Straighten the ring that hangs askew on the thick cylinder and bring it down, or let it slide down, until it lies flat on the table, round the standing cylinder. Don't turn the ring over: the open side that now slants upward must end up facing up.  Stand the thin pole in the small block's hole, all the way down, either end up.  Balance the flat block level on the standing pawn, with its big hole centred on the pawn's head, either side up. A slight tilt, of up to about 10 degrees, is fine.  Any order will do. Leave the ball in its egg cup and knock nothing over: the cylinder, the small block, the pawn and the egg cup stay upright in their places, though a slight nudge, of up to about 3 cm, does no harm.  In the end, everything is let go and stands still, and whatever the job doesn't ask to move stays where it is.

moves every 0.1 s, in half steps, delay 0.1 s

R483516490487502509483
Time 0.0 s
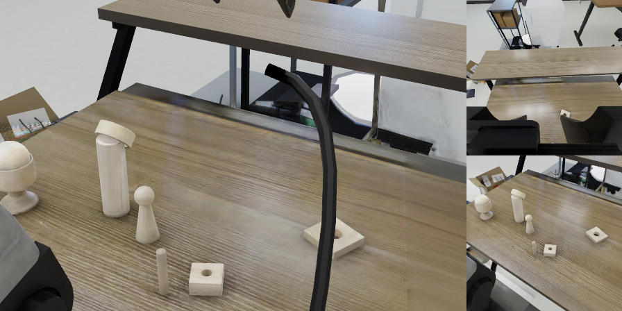C530 R502541396538567563586500448073

R464534478472506515483
R438550475457506524493
R419574471442506534508
R411590467432506537500
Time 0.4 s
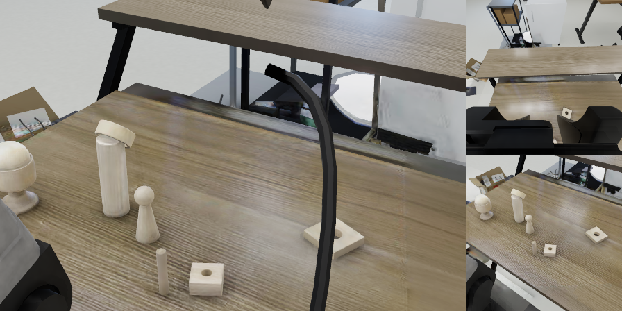C530 R497540397535572560586500450057

R410590460430506539500
R408582458430506537500
R408572460432506535500
R409568462432506533500
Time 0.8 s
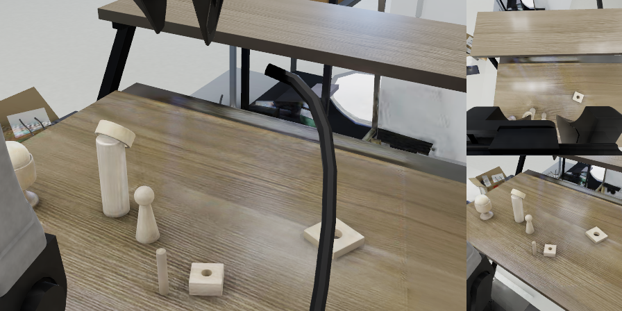C530 R484550398521590539588501452055

R409566464432504533500
R421560468439504528500
R429552470447502527500
R446538474460502520500
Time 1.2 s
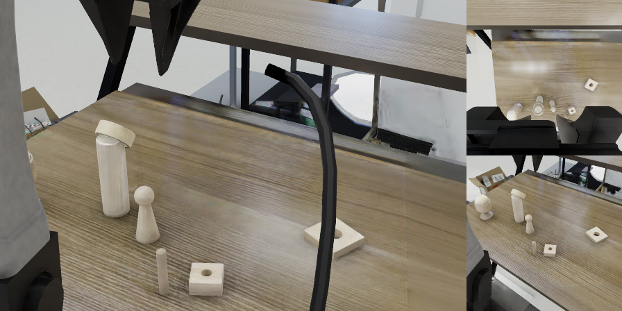C530 R473558399510598516589499454055

R462528478470502515500
R474518479477504512500
R480514478481504510500
R484514478483504508500
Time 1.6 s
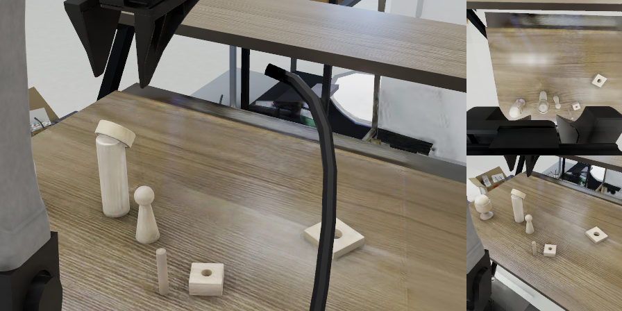C530 R469561399506600508589499454055

R484514478483504508500
R484514478483504508500
R484514478483504508500
R488514481485502507500
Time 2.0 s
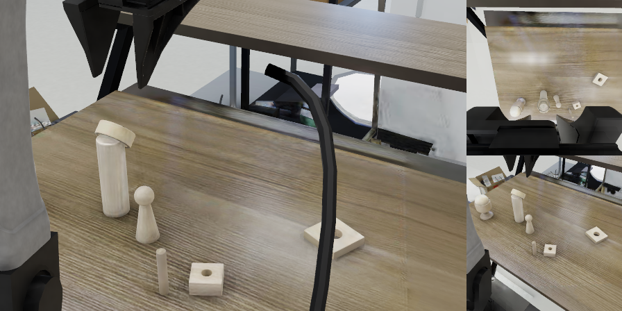C530 R468561399504600506589499454055

R491510487489502505500
R495504491494500501500
R496502496
hold
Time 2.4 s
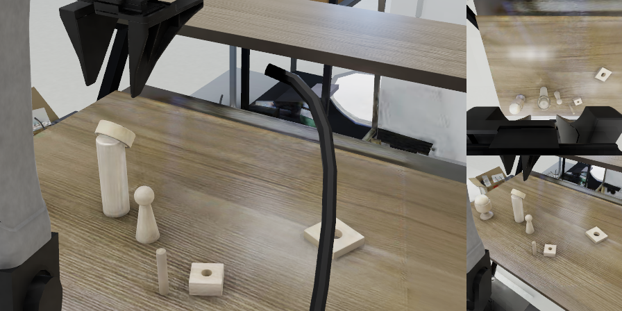C530 R467563397502600500588498453055

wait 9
R502514498
R501528494
R501542494
R502548500
